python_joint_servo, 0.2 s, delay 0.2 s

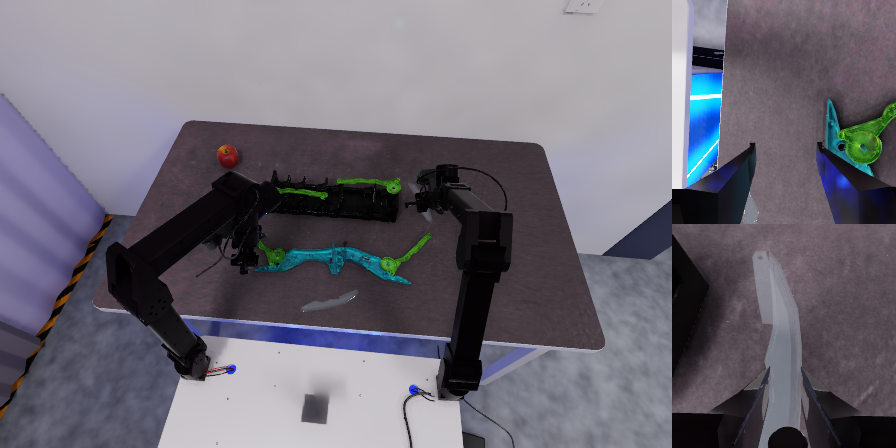R joints -1 125 90 -21 -7 -11, 540 -283 44, 54 13 -83, 24 -97 1, 20. L joints -28 94 85 -89 -5 -126, 232 198 166, -9 14 -99, 99 12 -7, 42. Camera -180 -47 941, 57 4 -82, 7 -100 0
right.servo_j([-0.014, 2.186, 1.578, -0.363, -0.121, -0.200])
right.gripper.move(0.020)
left.servo_j([-0.493, 1.645, 1.479, -1.551, -0.087, -2.205])
left.gripper.move(0.042)

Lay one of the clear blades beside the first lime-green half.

right.servo_j([-0.011, 2.092, 1.481, -0.293, -0.189, -0.046])
right.gripper.move(0.007)
left.servo_j([-0.450, 1.644, 1.502, -1.515, -0.025, -1.997])
left.gripper.move(0.041)
